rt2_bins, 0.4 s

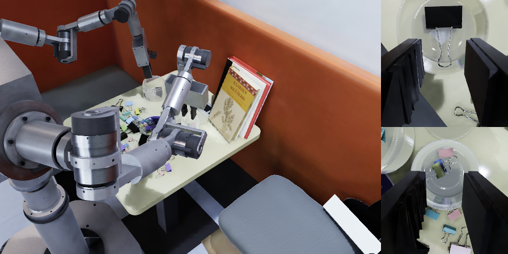R 502 -74 94, 17 11 -98, 41 -91 -3, 27. L 517 210 120, 12 -8 -99, -56 -83 0, 30. Camera -107 -822 939, 46 56 -69, 77 -64 -1

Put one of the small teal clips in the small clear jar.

0 117 128 123 127 140 93 159 128 128 128 128 128 128 151
